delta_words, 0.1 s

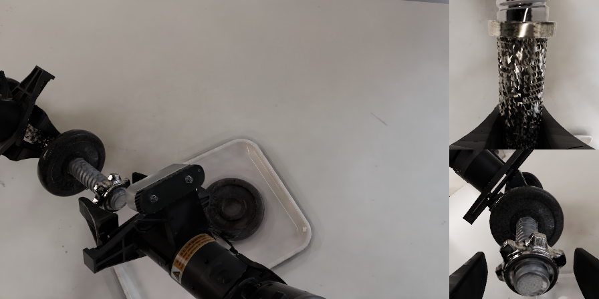R -130 528 229, -72 28 63, 69 40 61, 68. L -244 584 332, 43 90 11, 54 -35 77, 23. Camera 647, 0 88 48, 100 0 0

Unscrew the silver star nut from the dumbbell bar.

R down 2 tipnear 26 cw 9 tipleft 22 close 1 L right 0 tipaway 0 close 23
